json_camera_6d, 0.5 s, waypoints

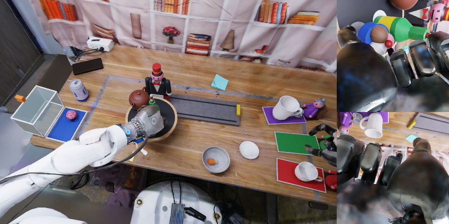R 454 93 673, -56 -10 82, -49 84 -23, 35, tips 42 -145 239, 44 -189 238, 36 -145 142, 59 -145 137, 72 -151 118. L -73 47 799, -25 -1 97, 76 -62 19, 75, tips -53 131 227, -53 220 223, -21 160 127, 2 159 126, 18 171 111. Camera 884, 0 -55 -84
{"right": {"position": [0.454, 0.093, 0.673], "rotation": [0.665, 0.535, 0.521, -0.491, 0.839, -0.235], "gripper": 0.035, "thumb": [0.042, -0.145, 0.239], "index": [0.044, -0.189, 0.238], "middle": [0.036, -0.145, 0.142], "ring": [0.059, -0.145, 0.137], "little": [0.072, -0.151, 0.118]}, "left": {"position": [-0.073, 0.047, 0.799], "rotation": [-0.600, -0.783, -0.164, 0.758, -0.622, 0.194], "gripper": 0.075, "thumb": [-0.053, 0.131, 0.227], "index": [-0.053, 0.220, 0.223], "middle": [-0.021, 0.160, 0.127], "ring": [0.002, 0.159, 0.126], "little": [0.018, 0.171, 0.111]}}

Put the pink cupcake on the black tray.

{"right": {"position": [0.454, 0.093, 0.673], "rotation": [0.665, 0.536, 0.520, -0.493, 0.838, -0.235], "gripper": 0.036, "thumb": [0.042, -0.145, 0.239], "index": [0.044, -0.189, 0.238], "middle": [0.036, -0.145, 0.142], "ring": [0.059, -0.145, 0.137], "little": [0.072, -0.151, 0.118]}, "left": {"position": [-0.077, 0.015, 0.749], "rotation": [-0.602, -0.782, -0.160, 0.757, -0.623, 0.199], "gripper": 0.078, "thumb": [-0.053, 0.131, 0.227], "index": [-0.053, 0.220, 0.223], "middle": [-0.021, 0.160, 0.127], "ring": [0.002, 0.159, 0.126], "little": [0.018, 0.171, 0.111]}}
